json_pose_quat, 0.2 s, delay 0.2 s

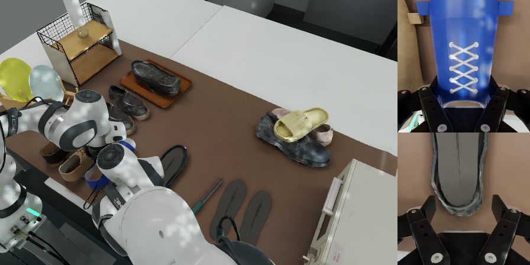R 265 -15 71, 24 2 -97, 9 -100 0, 75. L 259 185 51, -14 2 -99, 7 -100 -3, 70. Camera -6 -375 965, 51 31 -80, 52 -85 1
{"right": {"position": [0.265, -0.015, 0.071], "rotation": [0.007, -0.992, -0.043, -0.120], "gripper": 0.075}, "left": {"position": [0.259, 0.185, 0.051], "rotation": [0.014, -0.997, -0.035, 0.072], "gripper": 0.070}}

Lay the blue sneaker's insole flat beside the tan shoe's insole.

{"right": {"position": [0.324, -0.002, 0.063], "rotation": [-0.002, -0.999, -0.036, -0.002]}, "left": {"position": [0.260, 0.182, 0.030], "rotation": [-0.004, -0.996, -0.043, 0.079], "gripper": 0.031}}
